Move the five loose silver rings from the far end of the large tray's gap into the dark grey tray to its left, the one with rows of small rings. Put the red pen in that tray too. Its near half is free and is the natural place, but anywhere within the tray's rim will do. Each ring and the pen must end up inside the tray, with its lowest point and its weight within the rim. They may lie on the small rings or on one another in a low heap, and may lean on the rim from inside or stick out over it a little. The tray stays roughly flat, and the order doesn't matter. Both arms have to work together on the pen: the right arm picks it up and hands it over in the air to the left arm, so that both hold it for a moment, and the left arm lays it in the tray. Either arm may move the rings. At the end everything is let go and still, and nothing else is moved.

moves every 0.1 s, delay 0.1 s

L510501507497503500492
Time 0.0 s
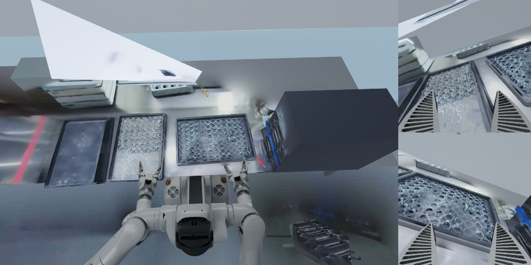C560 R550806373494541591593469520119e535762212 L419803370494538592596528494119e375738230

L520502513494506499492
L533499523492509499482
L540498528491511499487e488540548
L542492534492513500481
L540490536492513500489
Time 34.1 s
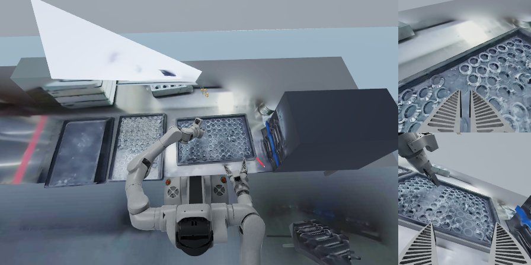C560 R550806373494541591593469520119e535762212 L502825444530577557588500453017e409753349

L503497502
L502497501
L502497501
L502498501
L502498501
L502498501
L502498501
L502498501
L501498500
hold
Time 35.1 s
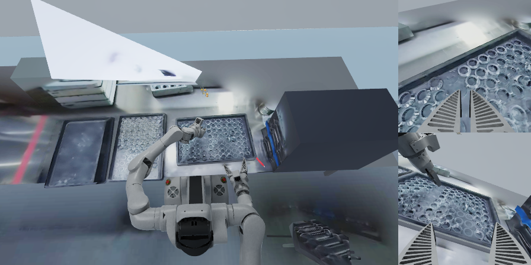C560 R550806373494541591593469520119e535762212 L503824444531576557588500453017e411752350

hold
L505502507500501500500
L510504514500503500500
L513506520500504500500
L513506523501504500500
L510507518
L508508513500502499500
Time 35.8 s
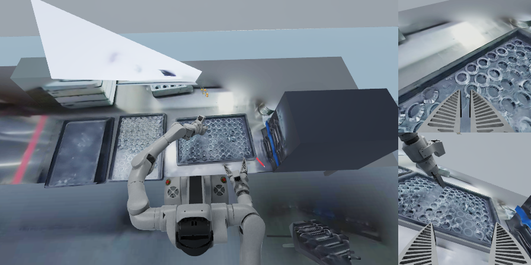C560 R550806373494541591593469520119e535762212 L507828452533576555585501448017e415748353

L506509507
L503508506
L503508503
L502509503
L501505502500500500482
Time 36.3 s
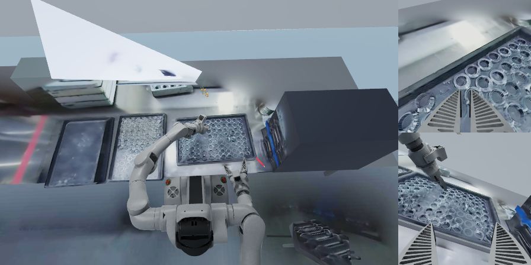C560 R550806373494541591593469520119e535762212 L509833455535576555584500446018e419747355

L501502500500500500482
L501500500500500500492
L500500500500500500492
L500500500500500500492
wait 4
L499488500
L499476499
L485467492
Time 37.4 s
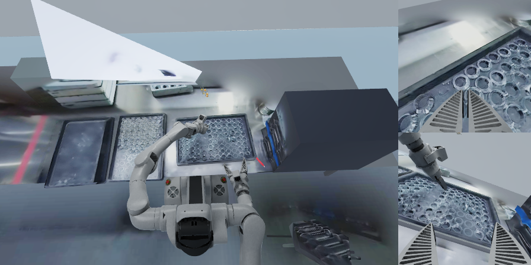C560 R550806373494541591593469520119e535762212 L510830455535576555584500447008e418747354

L472465484
L456478476
L447494469
L441502466
L441502466
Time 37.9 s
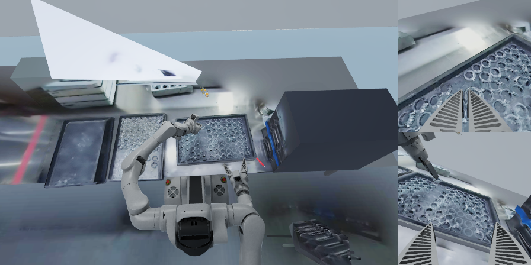C560 R550806373494541591593469520119e535762212 L494816445536575555584499446008e400747348

L441501466
L441501465
L441502465
L443504464
L443505464
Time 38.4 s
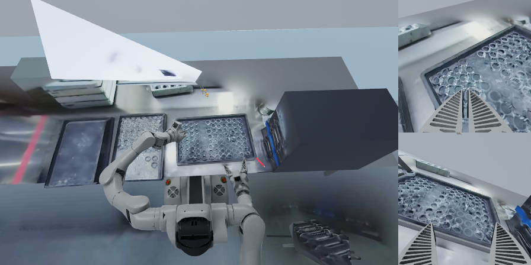C560 R550806373494541591593469520119e535762212 L468814429536575555584500446008e378744328

L443507464
L444510465
L444513467
L446514467
L447515468
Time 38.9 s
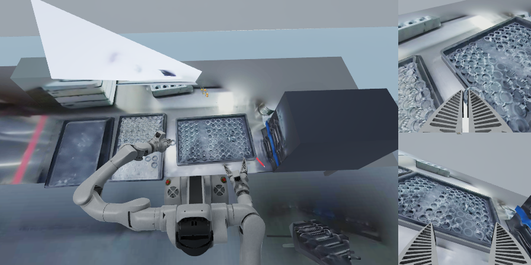C560 R550806373494541591593469520119e535762212 L444814413536575556584500446008e364731303

L449520466498499502493
L447531454495499501493e493550435
L435538444493499500493e493559423
L420541438492496500493e496554414
L409544435492494500493e499540411
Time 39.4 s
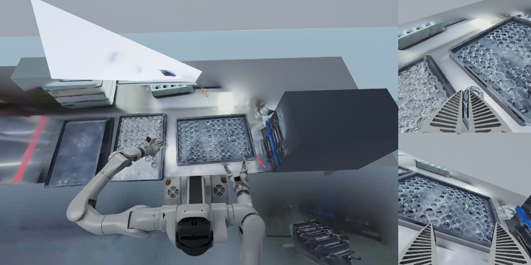C560 R550806373494541591593469520119e535762212 L432811407538572558582504442008e362732285

L411544434491494500493e502523417
L430548440492495500493e505510436
L457547455494497499493
L481540477497500499493
L489539489
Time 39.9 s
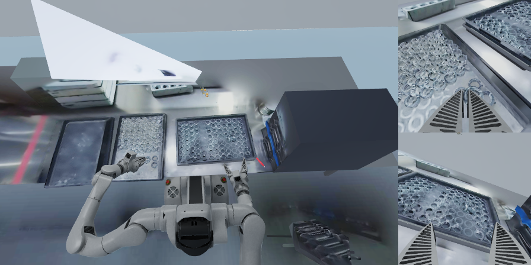C560 R550806373494541591593469520119e535762212 L402827386534576556584501446008e364742258

L496530495
L498521498
L498512500500499500514
L498505501500499500511
L498500502501499500510
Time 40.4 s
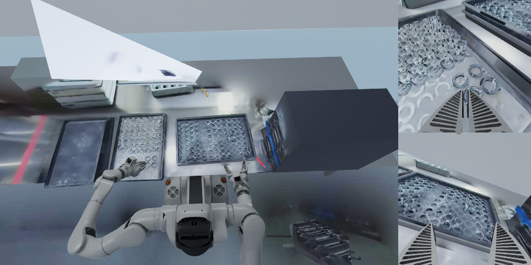C560 R550806373494541591593469520119e535762212 L401839384535577554584500446013e364744258

hold
hold
hold
hold
R502501499500501501500 L500489500
R505503498499503502500 L500478500
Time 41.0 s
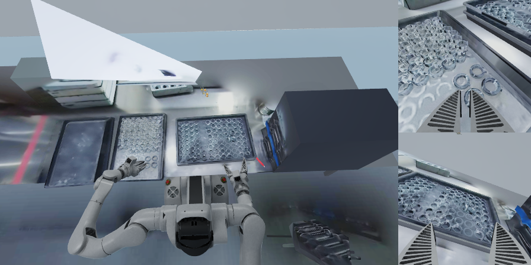C560 R550806373495541591593469520119e535762212 L400838384534576556585501447018e364744258

R507504497499504503492 L509467501
R508505496499504503492 L516460504
R509506495499504503492 L528469516
R510507495498504503500e502498499 L538482525
R512507495498505504491e502499499 L542486530
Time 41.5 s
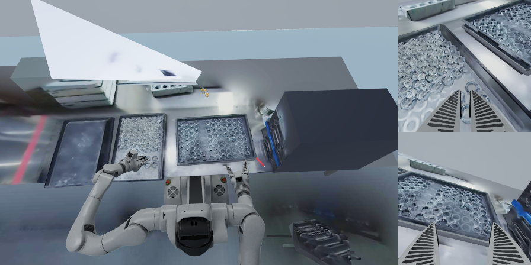C560 R554808372498543590595474514108e532761212 L408824388535576555585499448018e363741262

R513509494498506504493 L539484532
R515510493498506504490 L538483533
R516512491497507505493 L537482535
R516512491497507505489e500499499 L536479539503501502500e504492551
R516511492498507505493e504500499 L534474542504500502500e507514549
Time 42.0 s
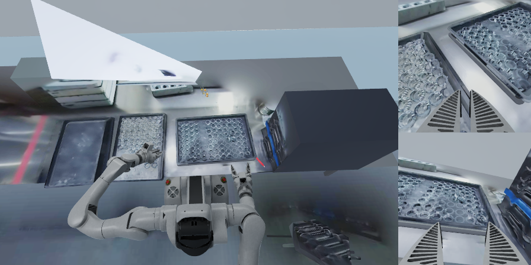C560 R561812369504546589598481505091e530761213 L430824400535578552585497447018e362737285

R515511492497506505489 L542471544504500500500e512530552
R516513491497507505493 L549469546505501499500e517530557
R516510493498507506489 L552471546505501499500
R517510493498508506493e505504501 L551478542503501499500
R516510493498507505490e510504499 L553487537e531512556
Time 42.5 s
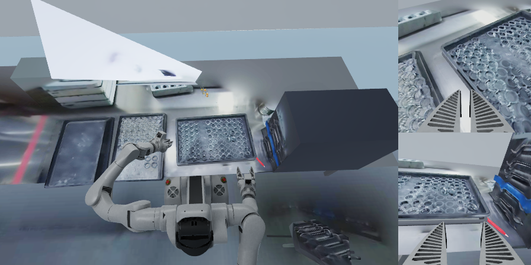C560 R569817366511550586599490494072e528762214 L448818417534577554585500447018e369748310

R513510493498505504494 L554491536e533503553
R513511493498505504491 L552491540
R514510494498506504494e505505502 L553494538
R512509495498506504491e510505500 L553500535
R510508495498505504495 L553503534e541490539
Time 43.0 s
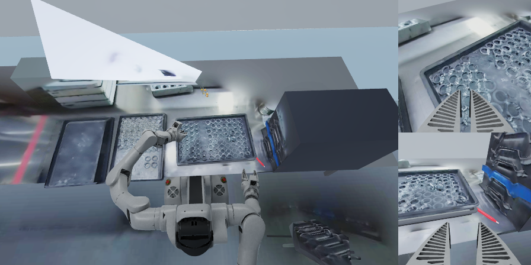C560 R576822363516554583599497483056e531764214 L472819435534577554585500447018e385753334

R508507496499503503500 L553503534e542485537
R508506497e510503499 L550498538
R506506498e516501496 L547499531
R506505499499500500500 L543501524
R505504499 L531500518
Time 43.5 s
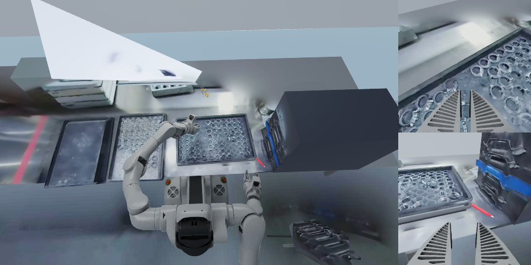C560 R580825361517555581598499480052e534765214 L495823451534577555585500447018e405749349

R504504499 L522500513
R501503500e509498497 L511499507
Re509498497 L505498502
hold
hold
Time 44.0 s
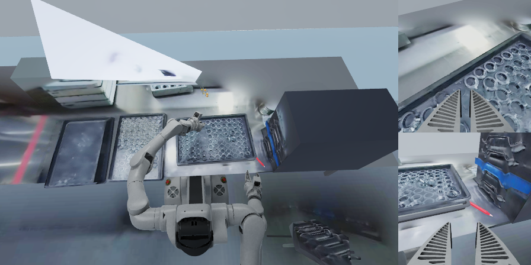C560 R582826361517556581598499480052e538766214 L502824455535576555584500446018e413747353

hold
hold
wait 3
R505501503498498500495 L503502504
R510502507496496499495 L506504508
R512501513494493498493 L507503513
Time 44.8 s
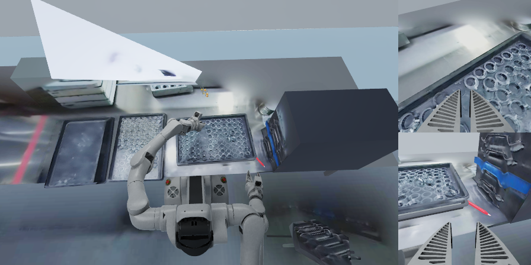C560 R584827361517558580598498481048e541768216 L502824456535576554584500446018e414746354

R515501517493491497500 L508503514
R519501522492489496492 L509504514
R522502524490488495494 L510504515
R521501524491488495493 L509505512
R520501524492489496500e568505541 L507505510
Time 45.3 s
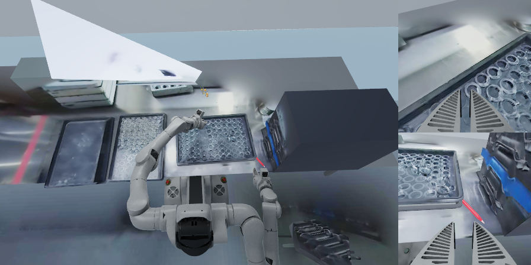C560 R594829369508568572599490498036e564783232 L506828463535576554584500446018e422743357

R518504522493492497495e557497535 L505506507
R518505522494494497500 L503505506
R512506521497496498500 L502505504
R507507520 L501505503
R504508518 L501505502
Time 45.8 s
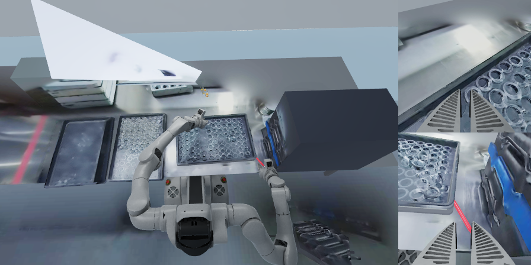C560 R601832380503575566599487510030e586784248 L508831465535576554584500446018e427741357

R506506519e514497514 L501506502
R505506515e514494510 L502506502
R502507511 L502506502
R500506504 L501504502500500500482
R500502502 L500501501500500500482
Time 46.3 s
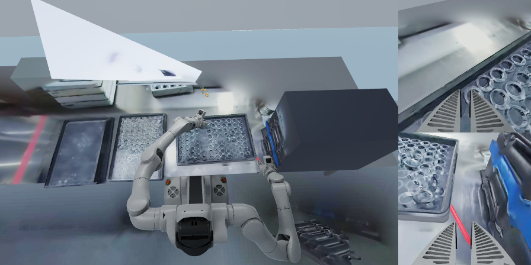C560 R602835386503575567599486510030e590783252 L508834466535576554584499446009e429742358

L499499501501500500491
L499500501501500501492
L498501501500499501492
L499502500
hold
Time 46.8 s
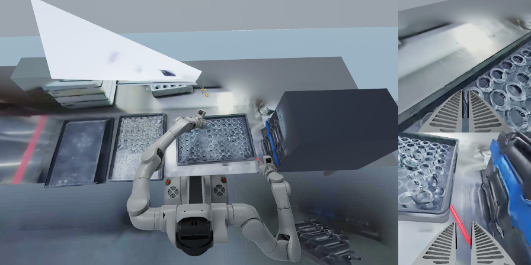C560 R602836386503575567599487510030e590783252 L509833466535576555584500447009e429741358

hold
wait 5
R501502500
R502504499
R502505499
R502506498
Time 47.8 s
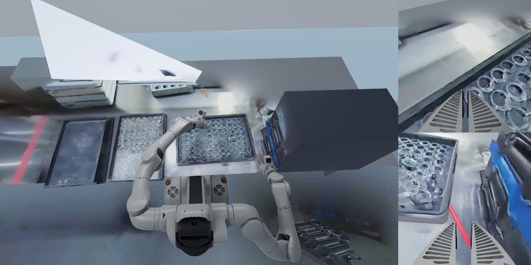C560 R603836386504574567599486510030e590783252 L508833467534576555585500447008e430741358

R502506498e508492497
R501506497e508491496
R500507497
R500506497
R500506498
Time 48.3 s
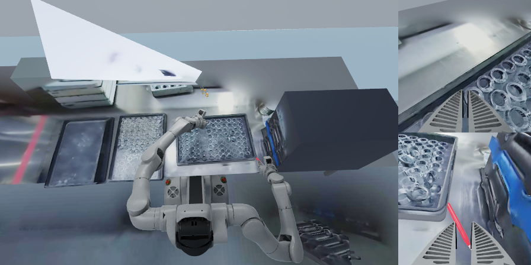C560 R604838386504574567598486510030e591781250 L508833467534576555585500447008e430741358

R500507498
R501507498
R501506498e505495499
R500505499e506494499
R498505498
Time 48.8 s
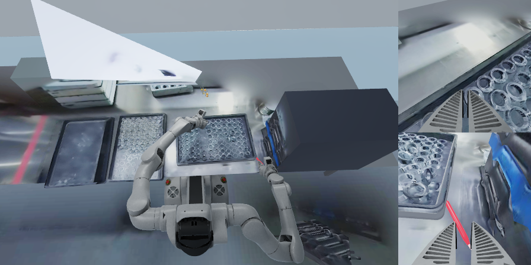C560 R605841386504574567598486510030e592780250 L508833467534576555585500447008e430741358

R498504498
R499504498
R499503498
R499503498
R499503498
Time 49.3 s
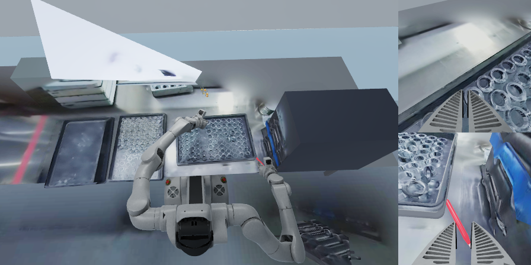C560 R604842386504574567598486510030e593779249 L508833467534576555585500447008e430741358

R500503498
R500503499
R500503499
R500500500
hold
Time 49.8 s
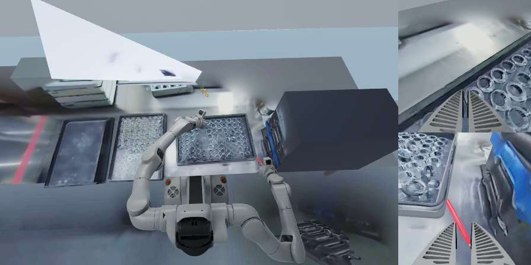C560 R604842386504574567599486510030e593779249 L508833467534576555585500447008e430741358

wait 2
R500501499500500500494
R500501500500500500494
R500500500500500500492
R500501499500500500495
R500501500500500500492
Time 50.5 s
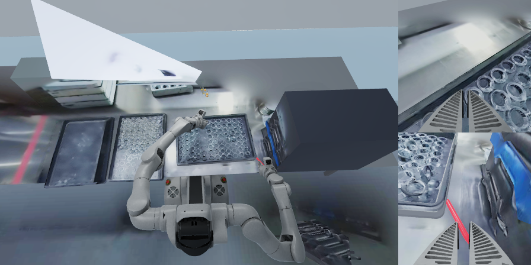C560 R604842386504574567598486510019e593779250 L508833467534576555585500447008e430741358

R500501500500500500495
R500501500500500500484
R500500500500500500486
R500501499500500500490
R500501499500500500490
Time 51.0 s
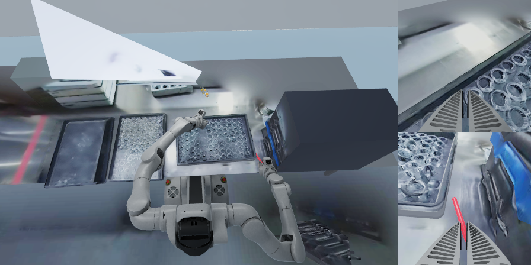C560 R604842386504574567598486510010e592780250 L508833467534576555585500447008e430741358

R500501500500500500490
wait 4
R500500499500504500490
R500500499500508500490
R498500499500513501490
R498500500500517501490
R497500501500515502490
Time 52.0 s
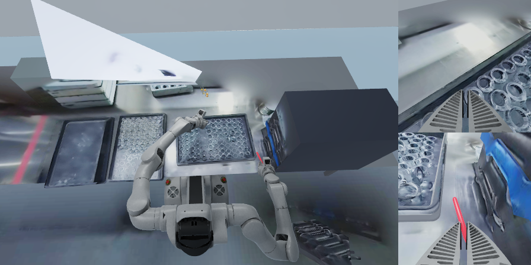C560 R606842386514574566599484496010e587785252 L508833467534576555585500447008e430741358

R495499501500512502490e479519516
R495500501500507502514e496504505
R496500501500502501508
R498500501501495500507
R498500500501490500500e531472480
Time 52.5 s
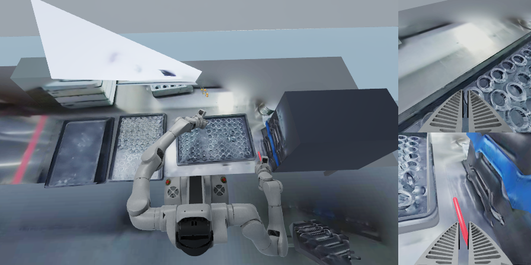C560 R604842387521574564598486484018e581791257 L508833467534576555585500447008e430741358

R503500497500485499500e541460476
R501501496499481499500
R502503495498483499500
R501504495498486499500
R502502498500493499495
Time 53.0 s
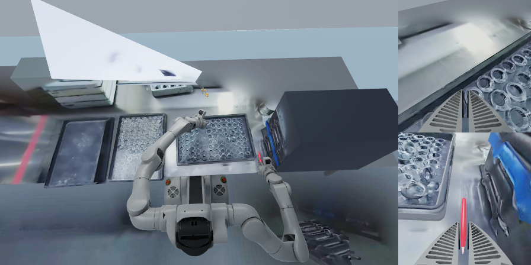C560 R604842387503574567599487510018e596776249 L508833467534576555585500447008e430741358

R502501498500498499495
R501500499500500500484
R500500500500500500487
R500500500500500500491
R500500500500500500491
